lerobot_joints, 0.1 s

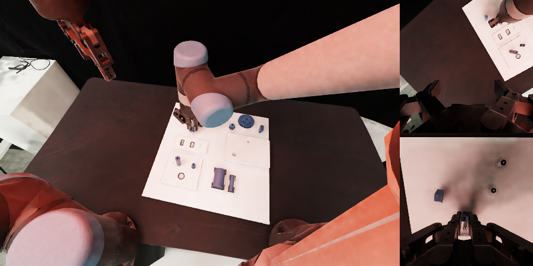R joints -157 -77 126 -139 -90 33, 365 50 34, 0 0 -100, -17 -99 0, 11. L joints -205 -117 115 -89 -89 18, 332 248 309, 2 1 -100, -67 -74 -2, 85. Camera 26 23 548, 52 0 -85, 3 -100 2
{"right_j1.pos": -157.1, "right_j2.pos": -76.6, "right_j3.pos": 126.0, "right_j4.pos": -139.4, "right_j5.pos": -89.9, "right_j6.pos": 32.7, "right_grip.pos": 13, "left_j1.pos": -205.0, "left_j2.pos": -117.1, "left_j3.pos": 115.1, "left_j4.pos": -88.9, "left_j5.pos": -88.9, "left_j6.pos": 17.6, "left_grip.pos": 100}

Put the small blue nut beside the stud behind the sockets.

{"right_j1.pos": -157.1, "right_j2.pos": -76.6, "right_j3.pos": 126.0, "right_j4.pos": -139.3, "right_j5.pos": -89.9, "right_j6.pos": 32.7, "right_grip.pos": 3, "left_j1.pos": -205.0, "left_j2.pos": -117.1, "left_j3.pos": 115.1, "left_j4.pos": -88.9, "left_j5.pos": -88.9, "left_j6.pos": 17.6, "left_grip.pos": 100}
